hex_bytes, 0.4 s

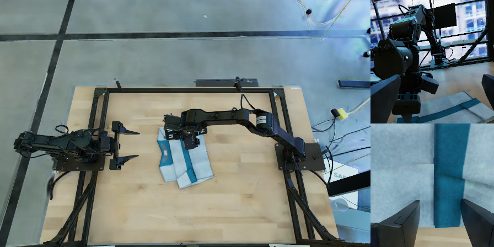R 2 1011 410, -14 97 22, -97 -9 -22, 39. L -183 837 288, 100 -8 1, 2 17 -98, 80. Camera 1049, 1 91 41, 100 -1 0

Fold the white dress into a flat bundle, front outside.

8008078007F08207F0FFF800800800800800800000
